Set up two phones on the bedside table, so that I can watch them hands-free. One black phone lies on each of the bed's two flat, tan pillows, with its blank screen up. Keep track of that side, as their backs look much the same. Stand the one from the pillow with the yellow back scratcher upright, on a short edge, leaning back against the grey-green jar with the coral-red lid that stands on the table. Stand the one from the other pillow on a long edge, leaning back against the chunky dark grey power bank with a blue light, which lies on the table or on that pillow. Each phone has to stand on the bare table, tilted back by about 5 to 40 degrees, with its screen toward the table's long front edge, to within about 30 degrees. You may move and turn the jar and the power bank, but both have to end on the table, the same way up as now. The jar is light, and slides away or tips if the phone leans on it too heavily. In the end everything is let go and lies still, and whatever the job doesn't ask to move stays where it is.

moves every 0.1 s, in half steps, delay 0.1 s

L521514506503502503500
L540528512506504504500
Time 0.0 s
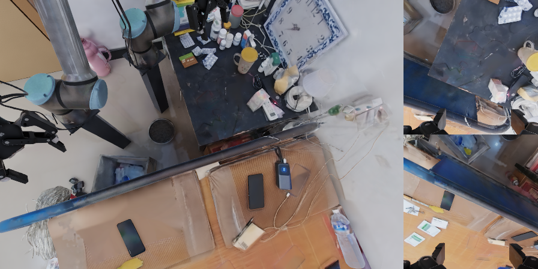C573 R426611265535587465569501572087 L522618367535590472568496573087

L590546498513510513500
L633560482521516520500
L672568474525518526500
L701576473528520527500
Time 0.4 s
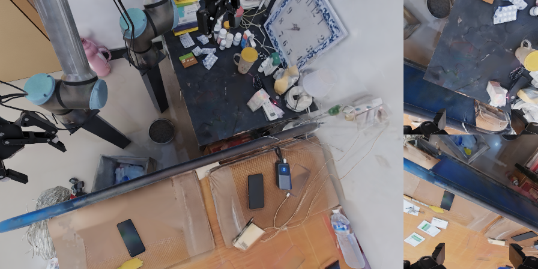C573 R426611265535587465569501572087 L529621367531592475570496571087

L711582507525520526500
L712586543523518524500
L686588600520516523500
L659586646519514519500
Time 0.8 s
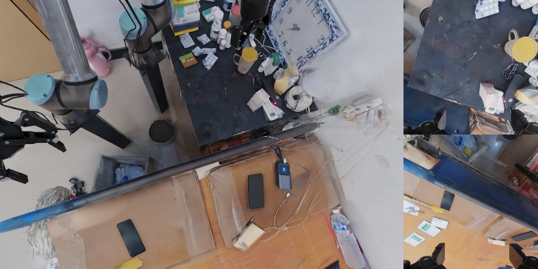C573 R426611265535587465569501572087 L555632366518597484577496564087

L621582684516512518500
L589576711516512516500
L559572727513510515500
L536570734513510513500
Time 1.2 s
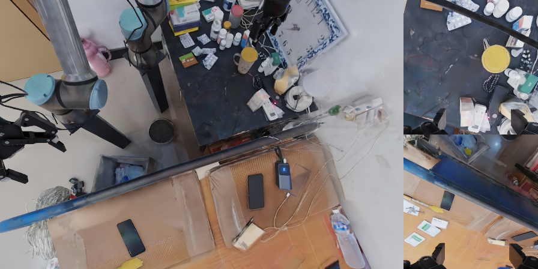C573 R426611265535587465569501572087 L572642386509599491581498559087

L516568739510508511500
L502570741509508510500
L490572743509506510500
L484574743509506508500
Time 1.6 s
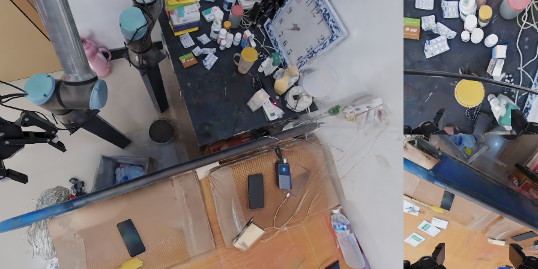C573 R426611265535587465569501572087 L575650415504600495583499556087

L477578739506506506500
L472582738506504506500
L466592734504504505500
L463598729
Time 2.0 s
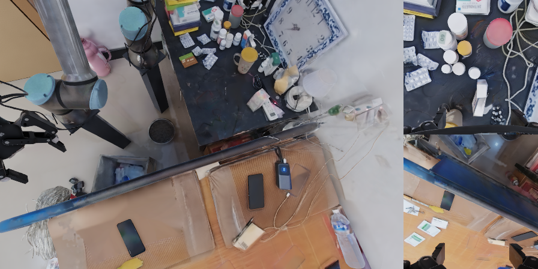C573 R426611265535587465569501572087 L573659443501600498584500554087

L460614715
L459628703
L465636665
L470642629
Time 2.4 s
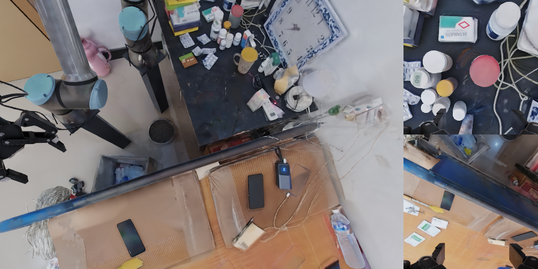C573 R426611265535587465569501572087 L569672470500600499585500553087

L479624585
L487608550
L492574528
L496546514
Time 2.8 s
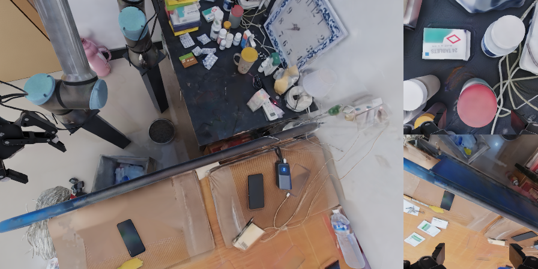C573 R426611265535587465569501572087 L566687482500600499585500553087

L496526508
L497514505
L499508503
L499504503
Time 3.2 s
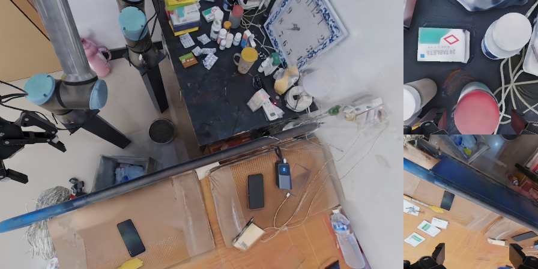C573 R426611265535587465569501572087 L566691483500600499585500553087

hold
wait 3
L503504497503500501500
L504512494
L504518492
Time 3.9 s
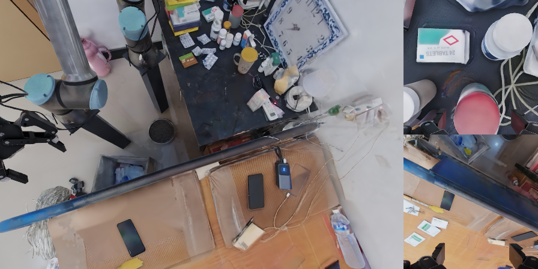C573 R426611265535587465569501572087 L565692483500600499585500553087

L505524490
L505528490
L505524490
L504524492
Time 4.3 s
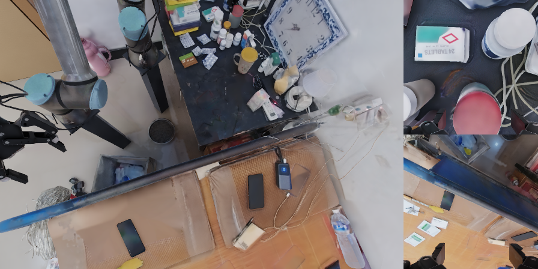C573 R426611265535587465569501572087 L566694482500600500585500553087

L503524495
L501526497
L501526497
L501524497
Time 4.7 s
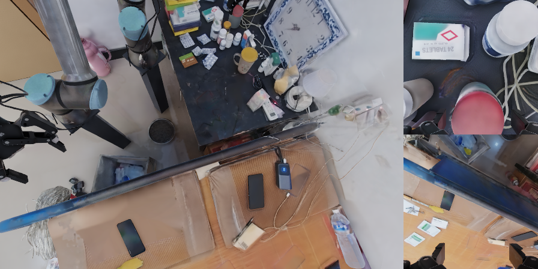C573 R426611265535587465569501572087 L566697482500600500585500553087

L501522497
L501518497
L501516497
L501512497
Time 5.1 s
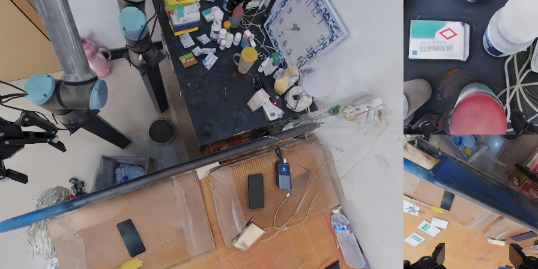C573 R426611265535587465569501572087 L566700482500600500585500553087

L501508497
L501506497
L499504498
L500502500
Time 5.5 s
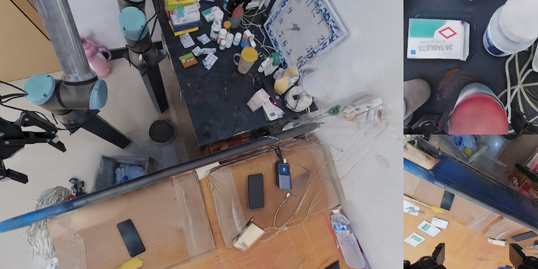C573 R426611265535587465569501572087 L566701482500600500585500553087

hold
hold
hold
L500498500500500500460
L500498500500500500460
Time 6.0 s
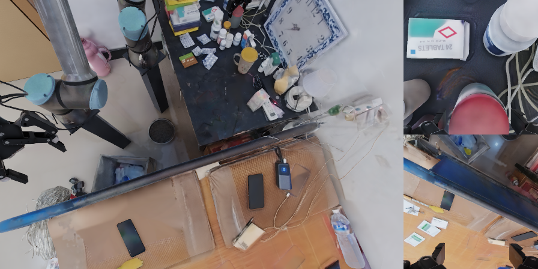C573 R426611265535587465569501572087 L566701482500600500585500553087

L500498500500500500460
hold
L500498500500500500460
L500496500500500500460
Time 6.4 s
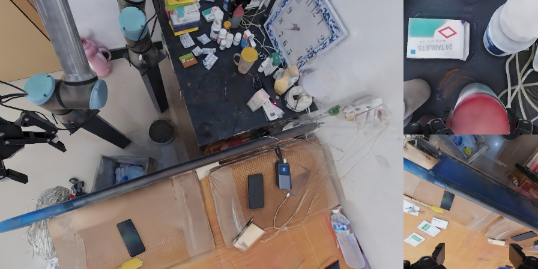C573 R426611265535587465569501572087 L566701482500600500585500553074

L500470500500500500460
L500444500502500499460
L503390495
L503344491
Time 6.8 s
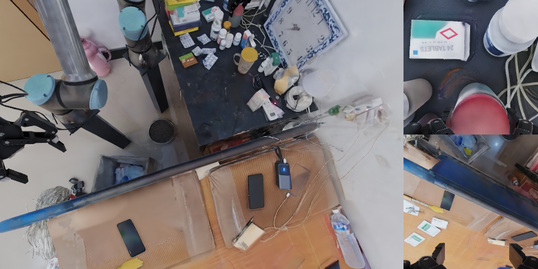C573 R426611265535587465569501572087 L566698482499600500585500553074

L506306473
L505282458
L508280426
L509284398
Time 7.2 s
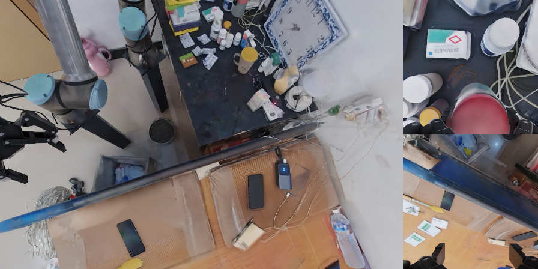C573 R426611265535587465569501572087 L567677479499600501585500553074

L509310358
L510336329
L509376300
L506410279
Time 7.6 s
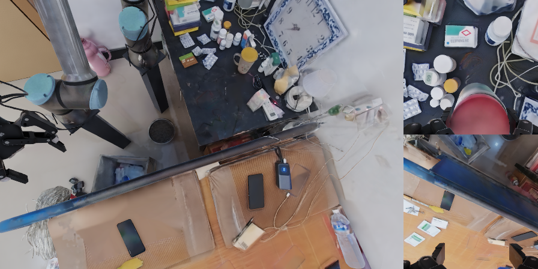C573 R426611265535587465569501572087 L568654464499600501585500553074

L502448266
L499476258
L494504254
L489526253
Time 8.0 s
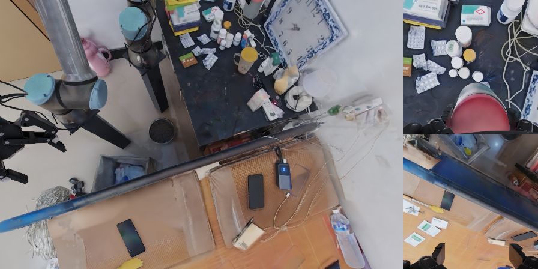C573 R426611265535587465569501572087 L569646436500600501585500553074

L486544254
L482558258
L477572261
L474584265
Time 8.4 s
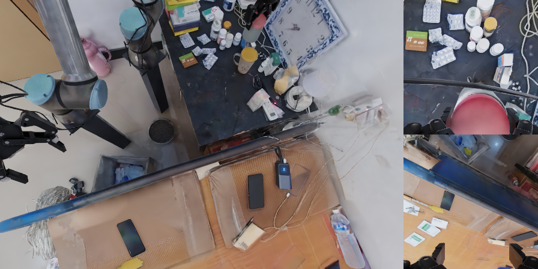C573 R426611265535587465569501572087 L568650407500600501585500553074

L470598270
L466608273
L464626285
L462640294
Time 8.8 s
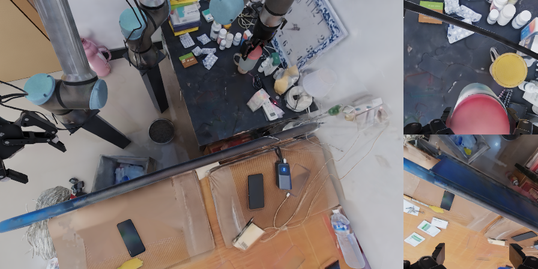C573 R426611265535587465569501572087 L565661379500600501585499553074

L464660316
L465676339
L471678379
L477674415
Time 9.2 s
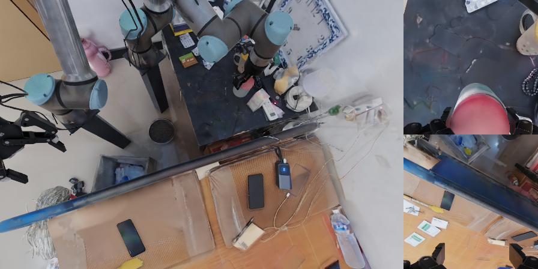C573 R426611265535587465569501572087 L561679356500600501585499553074

L483646449
L489620472
L494582487
L496552493
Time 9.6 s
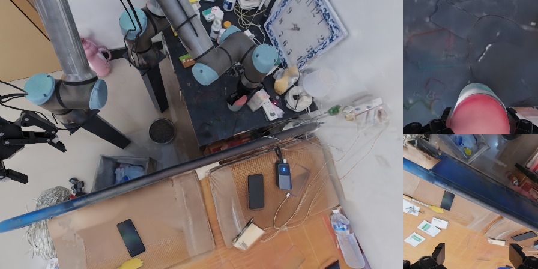C573 R426611265535587465569501572087 L559697348500600501585499553074

L499530496
L499516498
L499508498
L499506498
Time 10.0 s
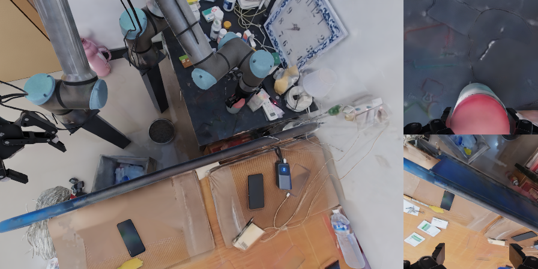C573 R426611265535587465569501572087 L559701348500600501585499553074

L498504501
L498504501
L498504501
L498504501
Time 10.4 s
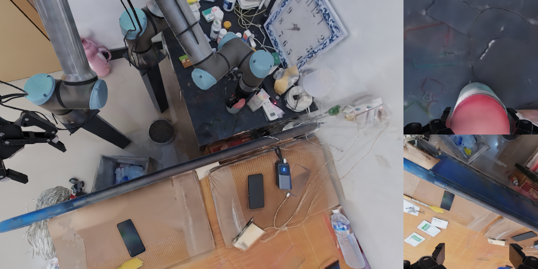C573 R426611265535587465569501572087 L559701348500600501585499553074

L496504501501500502514
L496504501501500502514
L496504501501500502514
L496502501501500502514
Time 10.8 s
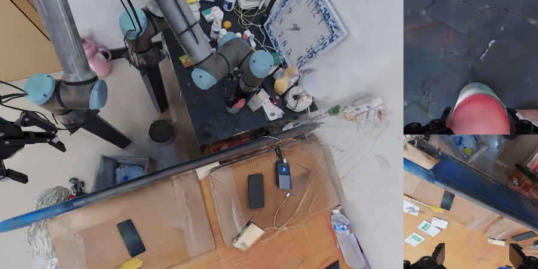C573 R426611265535587465569501572087 L559701348500600501585499553074

L498476501501500502514
L501446502
L506394479
L512350460497502499500
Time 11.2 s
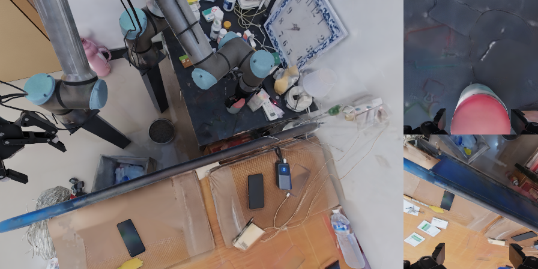C573 R426611265535587465569501572087 L558700348499600502585500553087

L525332416497506499500
L536326379495510497500
L554344344495516497500
L567362318494518496500
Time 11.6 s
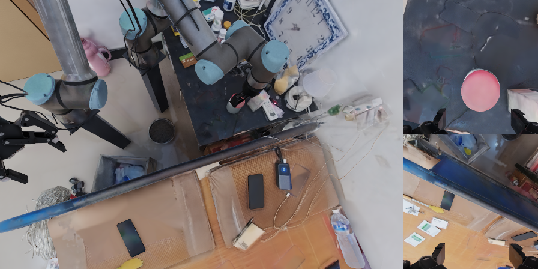C573 R426611265535587465569501572087 L561681339500600500586500551087

L585398302494522496500
L597426292494524496500
L613466291492526496500
L624496294492526496500
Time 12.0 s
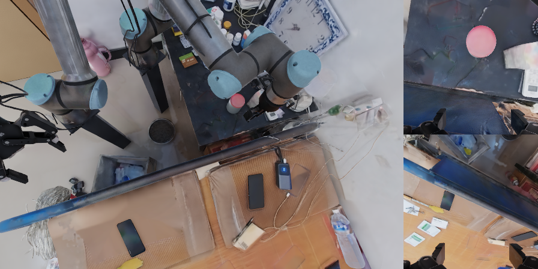C573 R426611265535587465569501572087 L571668316501600498590500544087

L635536307492526496500
L641568318492528494500
L645602337492528494500
L646626354492528494500
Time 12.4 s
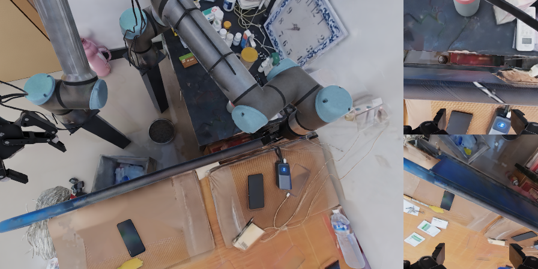C573 R426611265535587465569501572087 L585669295503600495594499535087

L645650375492530494500
L642668393492530494500
L634682413492530494500
L626692428492530494500
